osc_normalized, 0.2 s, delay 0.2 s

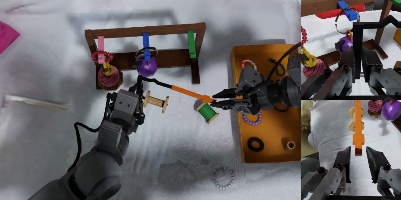R 473 -99 275, 3 79 -61, 94 -24 -26, 24. L 512 93 242, 88 -23 -42, -26 -97 0, 12. Camera 146 40 1229, 32 2 -95, 7 -100 0

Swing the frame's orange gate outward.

[-0.004, -0.078, 0.059, 0.000, 0.000, 0.000, 0.48, 0.003, -0.001, 0.004, 0.000, 0.000, 0.000, 1.00]
